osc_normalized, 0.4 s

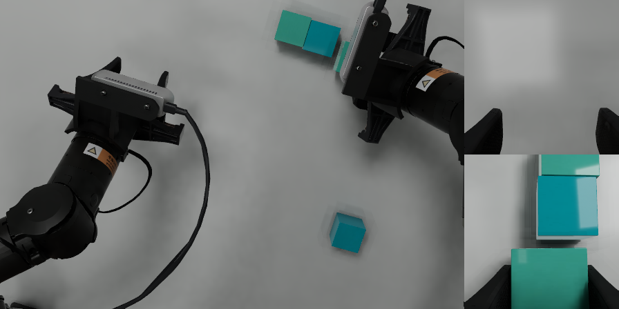R 459 -127 404, 57 49 -66, 78 -7 63, 41. L 368 143 406, 95 -2 -32, -4 -100 -7, 58. Camera 118 -44 930, 32 8 -95, 24 -97 0

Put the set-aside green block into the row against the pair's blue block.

[0.086, 0.033, -0.004, -0.008, 0.022, -0.011, 1.00, 0.000, 0.000, 0.000, 0.000, 0.000, 0.000, -0.16]
